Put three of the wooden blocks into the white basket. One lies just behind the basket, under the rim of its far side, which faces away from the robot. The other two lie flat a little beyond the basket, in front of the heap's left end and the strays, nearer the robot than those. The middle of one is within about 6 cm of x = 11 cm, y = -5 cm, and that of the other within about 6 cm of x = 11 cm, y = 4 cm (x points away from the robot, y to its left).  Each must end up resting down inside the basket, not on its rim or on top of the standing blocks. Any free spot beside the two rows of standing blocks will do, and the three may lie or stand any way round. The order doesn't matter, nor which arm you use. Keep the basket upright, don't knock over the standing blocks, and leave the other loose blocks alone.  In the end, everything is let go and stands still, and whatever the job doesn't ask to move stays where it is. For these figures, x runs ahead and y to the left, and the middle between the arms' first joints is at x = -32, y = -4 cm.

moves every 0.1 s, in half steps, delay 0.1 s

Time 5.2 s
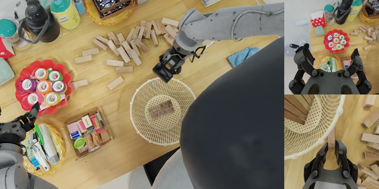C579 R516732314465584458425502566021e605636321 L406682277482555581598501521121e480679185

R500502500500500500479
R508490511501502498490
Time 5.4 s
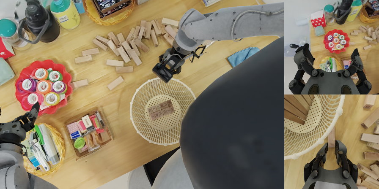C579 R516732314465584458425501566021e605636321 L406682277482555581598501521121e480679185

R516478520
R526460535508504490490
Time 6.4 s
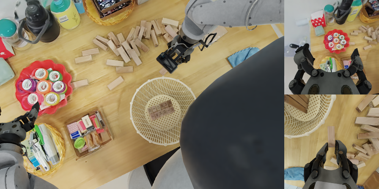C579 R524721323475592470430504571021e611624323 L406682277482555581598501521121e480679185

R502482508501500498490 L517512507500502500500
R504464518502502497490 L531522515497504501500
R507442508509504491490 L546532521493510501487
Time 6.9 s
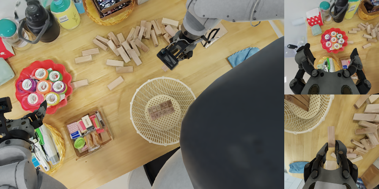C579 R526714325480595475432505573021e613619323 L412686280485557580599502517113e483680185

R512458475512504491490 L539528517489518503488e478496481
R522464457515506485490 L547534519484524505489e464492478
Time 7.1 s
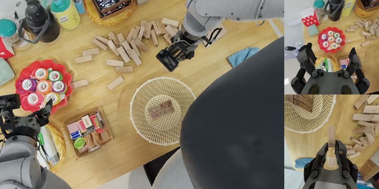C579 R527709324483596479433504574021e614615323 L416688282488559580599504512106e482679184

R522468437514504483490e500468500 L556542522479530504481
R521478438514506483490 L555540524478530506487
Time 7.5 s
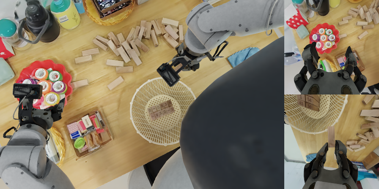C579 R531704313494599490438504579021e614610323 L426696286501570572599507491085e475678183

R518512427514504483490 L554536523481530505481e431478489
R517522429512504482490 L553540520480532507487
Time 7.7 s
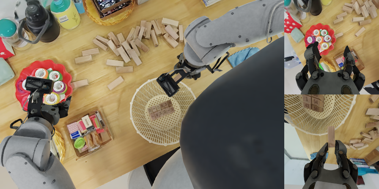C579 R533705307500600496441503580021e610610324 L432699289507574567598508481074e471677182

R515534433512502482490 L554538523480532507481
R513540436513502480490 L553538525481530505488e445478524
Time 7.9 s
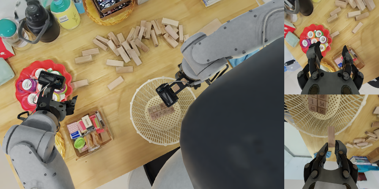C579 R534708302506600501443502582021e604611325 L437703291512579560595509469062e465675183

R509548443512504482490 L553536525481530505484e439474528
R504552447512504482490 L550538521480530507490
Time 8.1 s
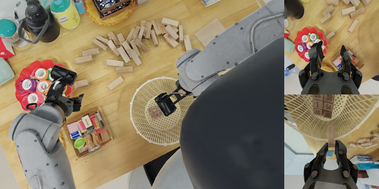C579 R535712296512599506445502583021e596613326 L443707294517583554591508459052e461673186

R504552461510502487490 L554538523480530507494
R501548466505500491490 L553536525481530505500e464478553
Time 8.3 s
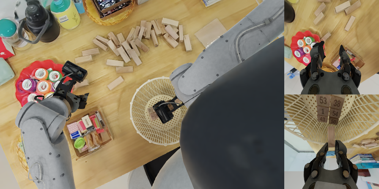C579 R536717292518598510447501585021e588617325 L447711295520587545586507449045e457671190

R504538477503500495490e449508490 L554534526481530505500e459472557
R503530483e455498491 L546536524480530507500
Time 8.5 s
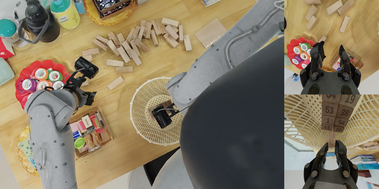C579 R536722289520597512447501585021e583620325 L453715298523590537580504440044e454670196

R501516494 L551536524480532507500
R501506498 L554534526483530506500e489476569
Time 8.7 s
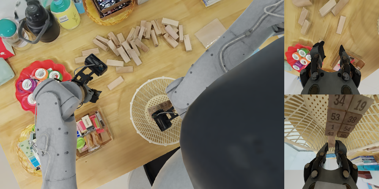C579 R536724288521597512446501584021e579619324 L458718300524593528573502432044e452667202

L534520517489518503500e477472542
Re485486498 L523516513492512502500
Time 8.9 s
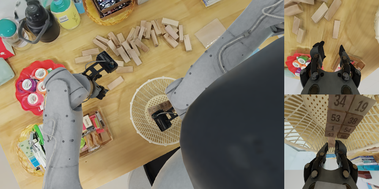C579 R536725288521597513446501584021e578619324 L464721303526594521566499425044e451666208

Re481484496 L521520512493510505500
L532520513494512503500
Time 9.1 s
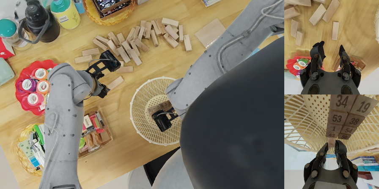C579 R536725288521597512447501585021e578618324 L465723304525595517564497423044e450664211

L524514511495510502500e483474530
L516510509497504501500e473470524
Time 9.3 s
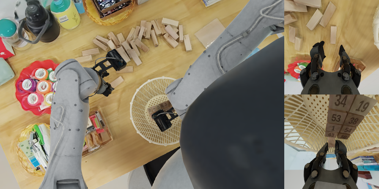C579 R536725288521597513446501584021e577617323 L469725305526596515560496420044e451663214

L506510506498502503500
L510510503
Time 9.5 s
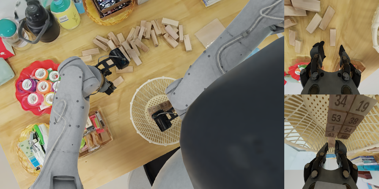C579 R536725288521597513446501584021e577617323 L470726306525596514560496420044e449661216

Re488490498 L513510505497502501500e489482516
Re486488497 L512508507e483476518
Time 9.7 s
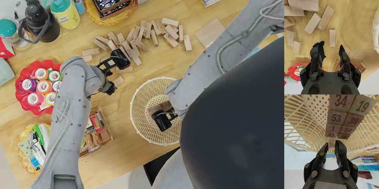C579 R536725288521597512447501585021e576617323 L471727306525596513559495420044e449660218

L504508505
L505508503
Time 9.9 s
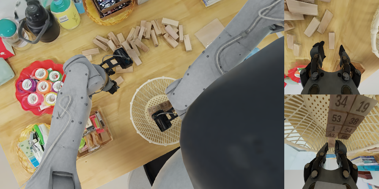C579 R536725288521597512447501585021e575615323 L473728307525596512559495419044e447658219

L507504504
R500500500501500498514 L505502503e491486509
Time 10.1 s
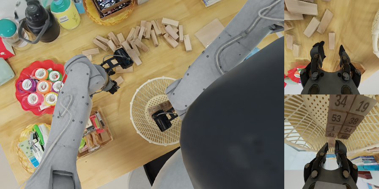C579 R536725288521597512446501584021e575615323 L473728307525596512559495419044e447657220

R500500500501500498511 Le490486506
R500500500500500500509 L494500499
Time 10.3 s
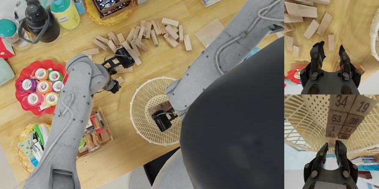C579 R536725288521597513446501584026e575615323 L474728308525596512559495419044e447657220

L496500500
hold
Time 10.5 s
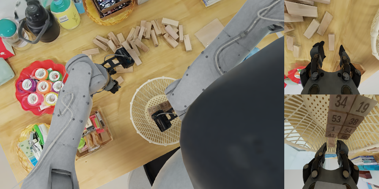C579 R536725288521597513447501584031e575615323 L474728308525596512559495419044e446656221

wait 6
R500484504500502500500 L501516503
R501468507499504502500 L502530505
R502452522498510512500 L505534503
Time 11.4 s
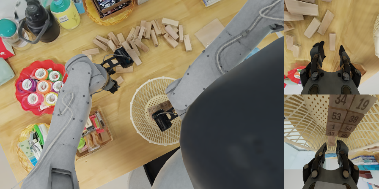C579 R536723288521597512447501585031e576614323 L473730308525596512559495419044e447656221

R506444531497518521500 L509532500
R510446544497524526500 L506522501
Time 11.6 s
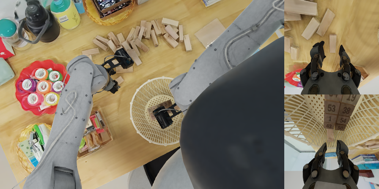C579 R537718290517598510451500587031e582611325 L473733308524596512559495419044e448657222

R509452549495526529500 L506516501e500494509
R515462554493526528500 L506508501500502500460e495490509
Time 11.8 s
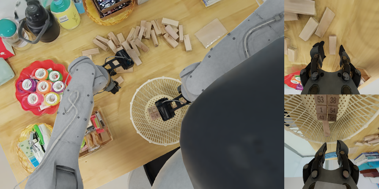C579 R537712294508599508458496591031e593607325 L474735308525596512559495419044e448657222

R521468557494528527500 L502502501500502500460
R520474562496528528500 L499500502500500500468
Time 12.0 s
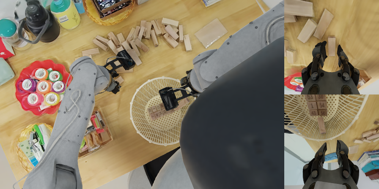C579 R539709300498600505466495594031e606605324 L474736309525596512558495419027e448656223

R520478562496528528500e633518455 L500500500500500500480
R521480560494528527500e626528447 L500500500500500500480
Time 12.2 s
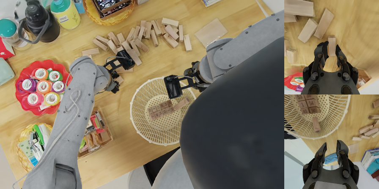C579 R541706306489599504475493597031e619606321 L474736309525596512558495419021e448656223

R521482560493528528500 L500500500500500500480
R520480562493528528522 L504488497
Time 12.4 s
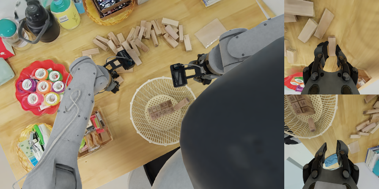C579 R543703312480598503484493598031e631608316 L474736309525596512558495419021e448656223

R524482564493530528522 L506474494e484488496
R521480565495530529538 L512458491e478484490
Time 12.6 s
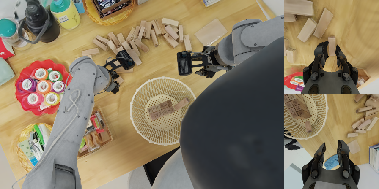C579 R545701318470595503493495600044e641611309 L474735308525596511559494419021e447656222

R522480563494528527526 L512448486
R517488539497518514516 L509466491
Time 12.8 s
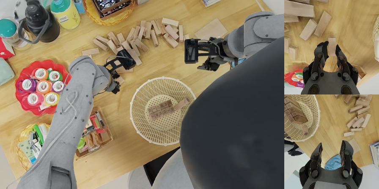C579 R547699324461592504503497600066e647614303 L475731307525596511559494419021e445654222

R514490536498514512527 L509474496
R510488535497514517525 L509474491502502501490
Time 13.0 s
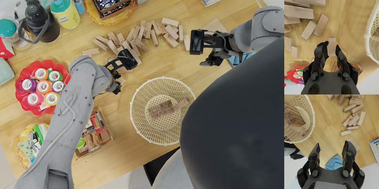C579 R549698328457590506509498600079e651615299 L476728306525596511558494419021e444653221

R514488540498516515517 L511472492
R510492526497510510500 L506480497
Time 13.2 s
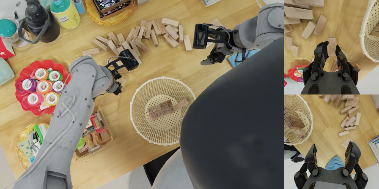C579 R550697332452587507514499599098e653617296 L477725305525596511558495418021e443653220

R506492522499506506521 L503490499
R506494522500504504521 L502496501e488484505
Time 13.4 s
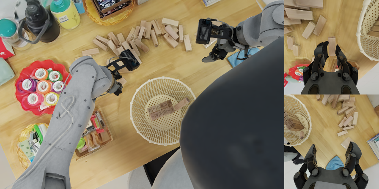C579 R551696334450586508517501599102e654618294 L478724304525596512557495418021e442653219

R505494519501502503514 Le488482505
R505494516
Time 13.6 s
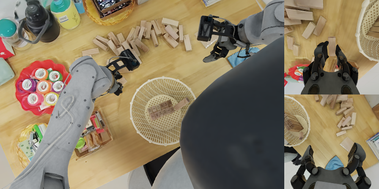C579 R552695336449585508518501598118e655618294 L478723304525596512558495419021e442652220

R503494515499502502500
R505494516
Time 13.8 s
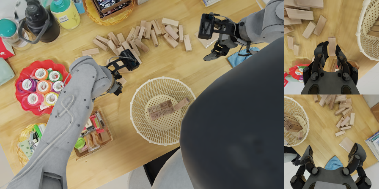C579 R552695337448585508518501598119e655618294 L478723304524596512558495418021e441651220

R505494516501504503500
R503496511
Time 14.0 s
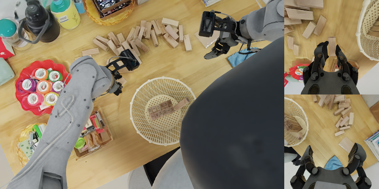C579 R553695339448585508519502598119e655618293 L478723304525596512558495418021e441651220

R502498505
R500498504 Le494490503
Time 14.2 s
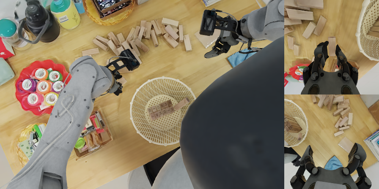C579 R553694339447585509519502598119e655618293 L478723304525596512558495418021e441650220

Le494490503
hold
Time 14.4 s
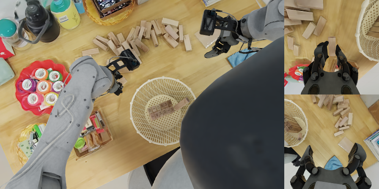C579 R553694339447585509519502598119e655618293 L478723304525596512558495418021e440650220

hold
hold
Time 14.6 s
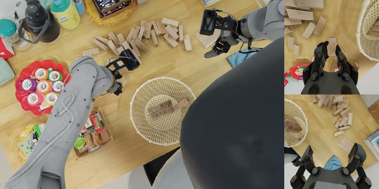C579 R553694339447585509520502598119e655618293 L478723304525596512558495418021e440649221

hold
hold
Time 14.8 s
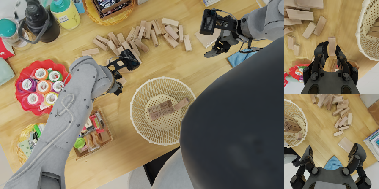C579 R553694340447584509520501598119e655618293 L478723304525596512558495418021e440649220

hold
L506482490
L511466476
L524456465502504501490
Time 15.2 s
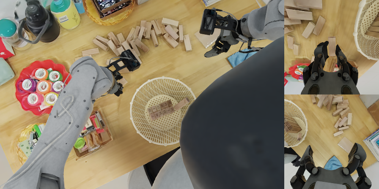C579 R553694340447584509520501598119e655618293 L479721303525596512558495419021e439649219

L534454459503504502490
L548464456503506502490
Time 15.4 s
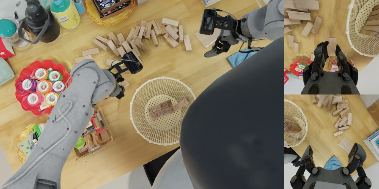C579 R553694340447584509520501598119e655618293 L481717299524596512557496418021e438648217

L550476455503506502490e484486487
L553486454503508502490e486486492
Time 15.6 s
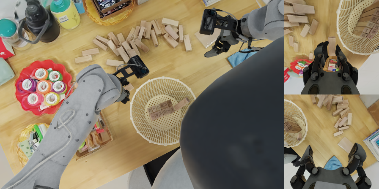C579 R553694340447584509520501598119e655618293 L486713295524596513556498417021e436648215

L553490454504508505490
L556494453504508505490
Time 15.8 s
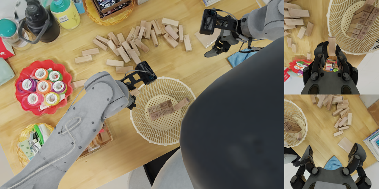C579 R553694340447584509520501598119e655618293 L491712291523596514554499416021e435647214

L558498450503508502490
L557502452503508502490e500498504
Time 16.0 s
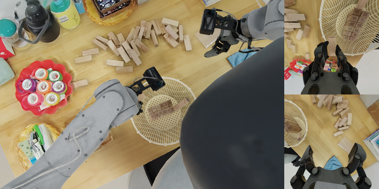C579 R553694340447584509520501598119e655618293 L497711286522596516552502415021e435647214

L557504452503506504490e501494510
L555506455503508504490
